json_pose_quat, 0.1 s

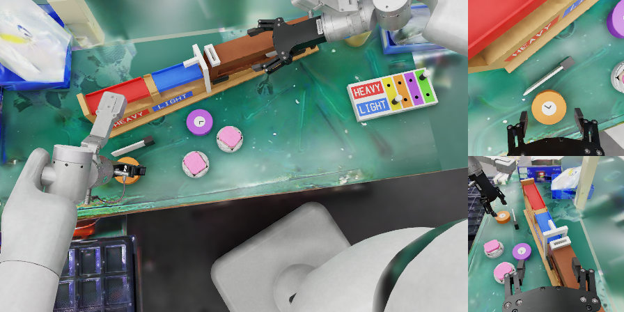R 500 -124 196, 39 82 -42, 90 -43 1, 70. L 475 236 65, 19 -17 -97, -68 -74 0, 70. Camera 192 124 948, 19 -12 -97, -53 -85 0
{"right": {"position": [0.500, -0.124, 0.196], "rotation": [0.285, -0.713, -0.450, -0.456], "gripper": 0.070}, "left": {"position": [0.475, 0.236, 0.065], "rotation": [0.047, 0.924, -0.360, 0.121], "gripper": 0.070}}

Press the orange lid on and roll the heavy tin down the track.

{"right": {"position": [0.500, -0.123, 0.196], "gripper": 0.071}, "left": {"position": [0.476, 0.238, 0.051], "rotation": [0.047, 0.925, -0.357, 0.121], "gripper": 0.071}}
